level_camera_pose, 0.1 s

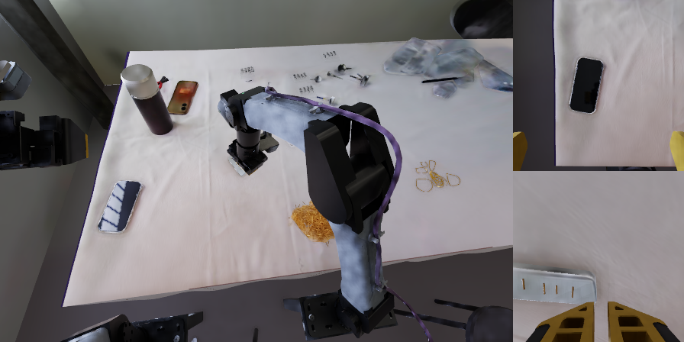R 2 544 330, 0 100 0, 67 0 -74, 5. L -303 273 184, -6 90 44, 99 0 13, 93. Camera 584, 5 86 51, 100 -6 0
R500636332500600500567500426005 L424568296494590544599500513093

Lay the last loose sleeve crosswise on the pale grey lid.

R505630328496600501590504456004
